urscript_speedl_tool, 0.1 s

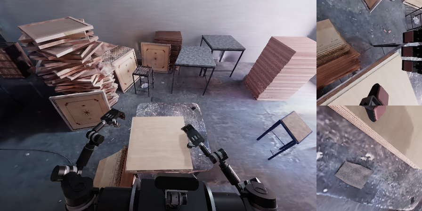R 337 1216 620, -79 58 20, 37 19 91, 117, tips -39 83 168, 67 209 226, 63 236 201, 63 256 169. L -372 1068 735, 92 39 5, 22 -41 -88, 80, tips -28 -96 160, -7 -179 186, -13 -203 163, -13 -221 132. Camera 1344, 1 74 67, 100 -1 0

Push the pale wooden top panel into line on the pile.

speedl(in_tool([-0.016, 0.212, -0.037, -0.07, 0.04, -0.01]), a=5) # right
rq_move(0) # right
set_thumb([0.000, 0.000, 0.000]) # right
set_index([0.000, 0.000, 0.000]) # right
set_middle([0.000, 0.000, 0.000]) # right
set_ring([0.000, 0.000, 0.000]) # right
speedl(in_tool([0.000, 0.000, 0.000, 0.00, 0.00, 0.00]), a=5) # left
rq_move(89) # left
set_thumb([0.000, 0.000, 0.000]) # left
set_index([0.000, 0.000, 0.000]) # left
set_middle([0.000, 0.000, 0.000]) # left
set_ring([0.000, 0.000, 0.000]) # left
